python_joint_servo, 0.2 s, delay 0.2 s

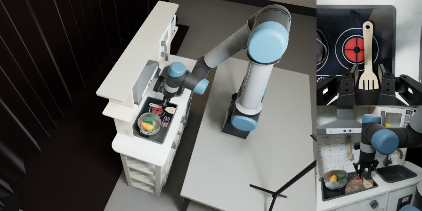R joints -184 -83 140 -156 -89 -5, 414 111 47, 17 0 -99, 2 -100 0, 36. Camera 180 884 1077, 20 -58 -79, -94 -34 1
arm.servo_j([-3.206, -1.450, 2.441, -2.728, -1.559, -0.080])
arm.gripper.move(0.036)

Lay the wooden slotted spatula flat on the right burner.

arm.servo_j([-3.214, -1.561, 2.495, -2.733, -1.554, -0.086])
arm.gripper.move(0.085)
